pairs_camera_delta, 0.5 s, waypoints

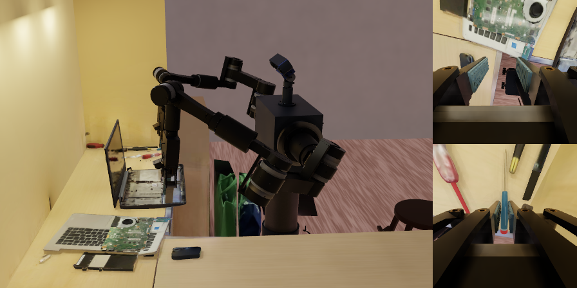R -263 9 2334, -11 86 50, -39 -50 77, 12. L -157 165 1541, -9 94 33, -23 -35 91, 47. Base. Camera 832, 0 -94 -34

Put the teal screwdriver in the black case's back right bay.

R: position x=+0 y=-41 z=-26 rotation rx=+0.1 ry=+0.3 rz=+0.1 grip=-12 | L: position x=+0 y=+0 z=+0 rotation rx=+0.0 ry=-0.1 rz=+0.0 grip=+1 | base forward=+0 left=+0 turn_left=+0.0
